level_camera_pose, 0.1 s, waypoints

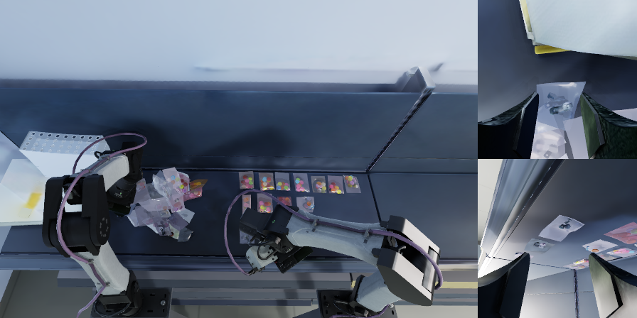R 182 831 248, 24 96 14, -53 1 85, 68. L -359 873 362, -56 82 -12, -2 13 99, 48. Camera 898, 2 85 53, 100 -2 0
R546708312524596514447501585068 L410718340444582488498513599048

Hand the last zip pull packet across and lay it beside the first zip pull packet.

R545708312524596513448501585068 L408703340444582490500511599045
